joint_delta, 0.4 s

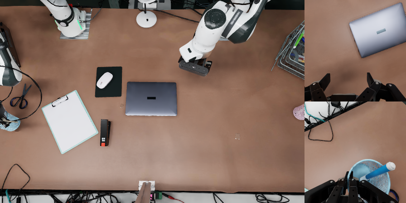R joints -22 27 7 -112 -26 158 39, 685 -715 130, 33 -21 -92, -55 -84 0, 7. L joints -33 -1 -2 -129 -1 128 -14, 419 225 224, 0 0 -100, -36 -93 0, 88. Camera 858 28 1039, -31 0 -95, -1 100 0

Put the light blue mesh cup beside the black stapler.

R491487510492517486479494 L500500500500500500500501
